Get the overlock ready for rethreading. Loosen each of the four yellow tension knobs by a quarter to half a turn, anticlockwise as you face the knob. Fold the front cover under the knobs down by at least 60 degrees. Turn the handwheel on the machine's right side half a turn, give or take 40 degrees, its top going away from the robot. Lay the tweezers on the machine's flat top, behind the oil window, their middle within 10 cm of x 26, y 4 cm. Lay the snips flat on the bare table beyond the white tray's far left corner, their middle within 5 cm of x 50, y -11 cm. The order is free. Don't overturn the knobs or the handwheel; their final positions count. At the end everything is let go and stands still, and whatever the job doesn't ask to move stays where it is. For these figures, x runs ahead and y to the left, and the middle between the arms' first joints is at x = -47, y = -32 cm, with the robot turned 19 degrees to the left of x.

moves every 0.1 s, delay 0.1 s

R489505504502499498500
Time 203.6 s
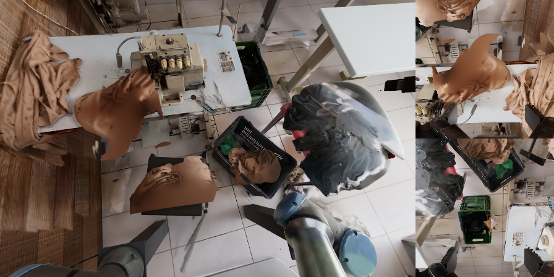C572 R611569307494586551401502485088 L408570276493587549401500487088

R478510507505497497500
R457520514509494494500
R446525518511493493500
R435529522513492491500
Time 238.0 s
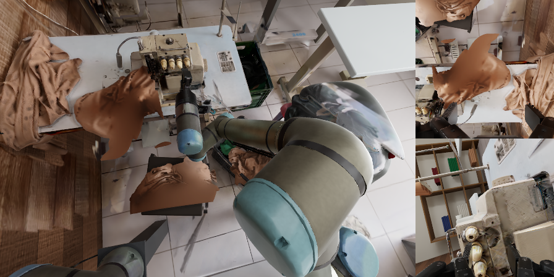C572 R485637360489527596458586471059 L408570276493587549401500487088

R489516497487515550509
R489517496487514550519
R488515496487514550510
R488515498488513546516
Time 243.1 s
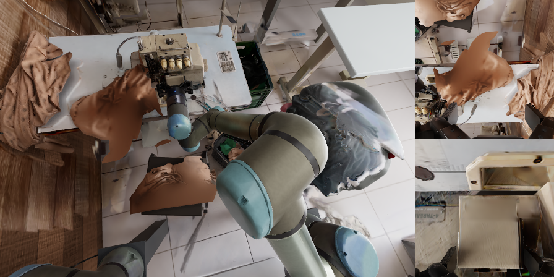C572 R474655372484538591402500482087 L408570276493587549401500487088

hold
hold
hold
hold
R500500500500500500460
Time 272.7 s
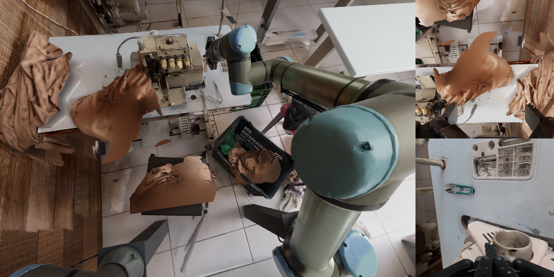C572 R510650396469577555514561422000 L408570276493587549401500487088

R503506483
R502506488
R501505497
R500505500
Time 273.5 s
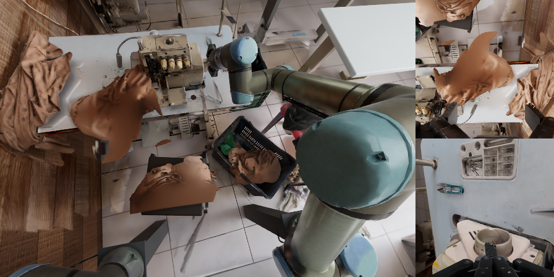C572 R510653393469577556514562423000 L408570276493587549401500487088

R501504500
R501505500
R500504501
R500504503
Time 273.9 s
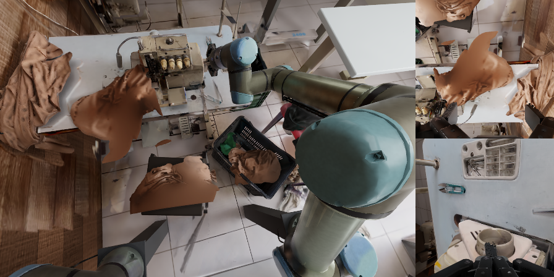C572 R510653394469577556514562423000 L408570276493587549401500487088

R500505504
R500505504
R500507504
R500507504
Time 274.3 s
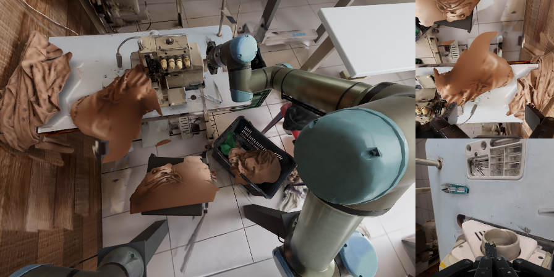C572 R509652396469576557514563423000 L408570276493587549401500487088

R500509505
R500510505
R500511506
R500512505
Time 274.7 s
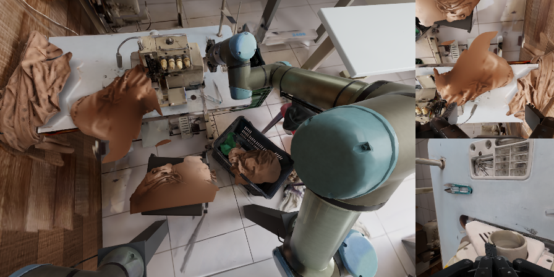C572 R509652399469576557514563424000 L408570276493587549401500487088

R500512506
R500512506
R499513506
R499513506
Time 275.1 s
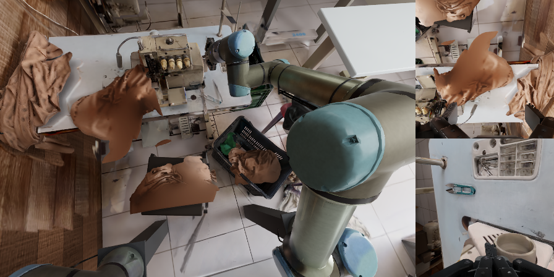C572 R508653402469576557514563424000 L408570276493587549401500487088

R500511504
R501508502
R501502502
R500497505
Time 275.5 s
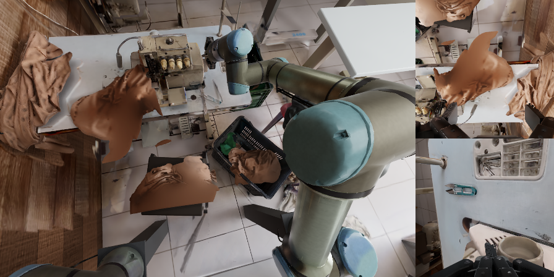C572 R508654404469577556514562423000 L408570276493587549401500487088

R500497504
R500497503
hold
hold
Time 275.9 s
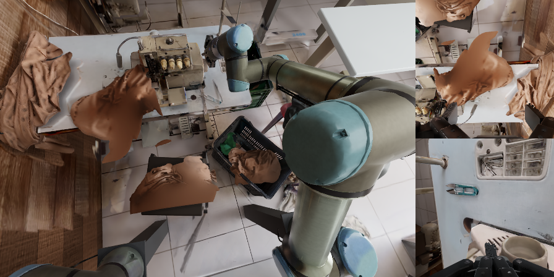C572 R508653405469577555514561422000 L408570276493587549401500487088

R503493499
R506486497
R511478490500500501514
R515475483500500501514
R520475470500500500540
R524476461501500500536
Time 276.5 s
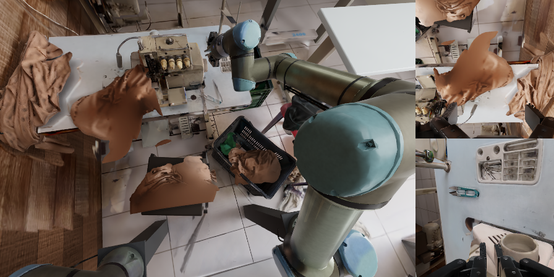C572 R514645397469577555514561422022 L408570276493587549401500487088

R524479458501500500540
R523480461501500500540
R516485473500500500540
R512489481500500500535
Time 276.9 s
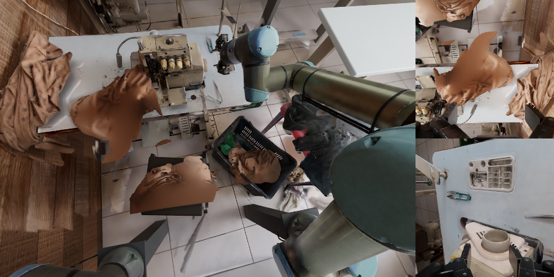C572 R520639385469577556514562422065 L408570276493587549401500487088

R505495493500500500522
R502497496500500500510
hold
hold
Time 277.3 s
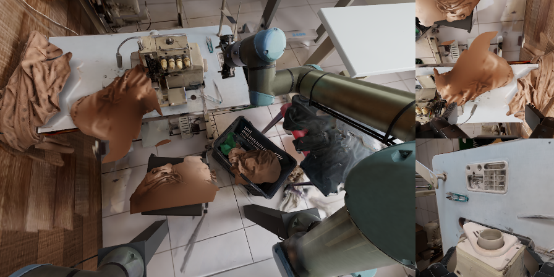C572 R521638383469577555514561422088 L408570276493587549401500487088

hold
hold
hold
hold
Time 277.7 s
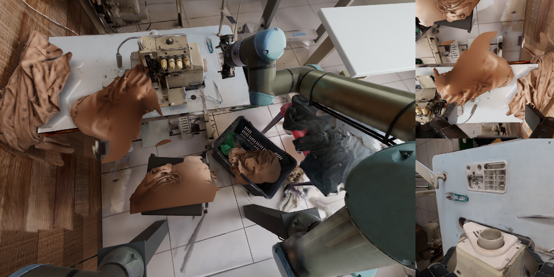C572 R521638383469577556514562422088 L408570276493587549401500487088

hold
hold
hold
hold
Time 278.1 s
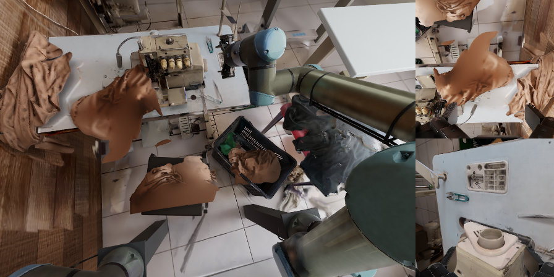C572 R521638383469577556514562422088 L408570276493587549401500487088

hold
hold
hold
hold
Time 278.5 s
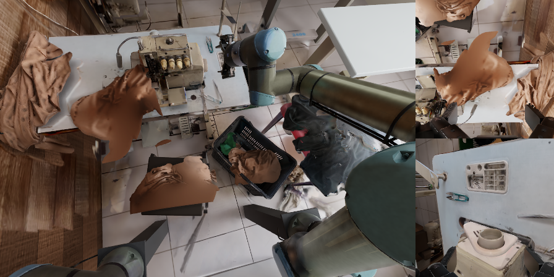C572 R521638383469577556514562422088 L408570276493587549401500487088

done
